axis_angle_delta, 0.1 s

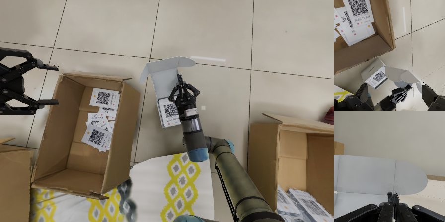R 750 -99 220, 97 22 3, 22 -97 5, 3. L 658 245 385, 22 -58 -78, 85 -28 45, 87. Camera 548 -55 711, 14 1 -99, 2 -100 -1

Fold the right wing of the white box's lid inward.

right position: -0.6 -0.2 0.4; rotation: -0.04 -0.99 0.15 0.8; gripper: 1.8
left position: 0.0 0.0 0.0; rotation: -0.10 -0.42 0.90 0.1; gripper: 8.7
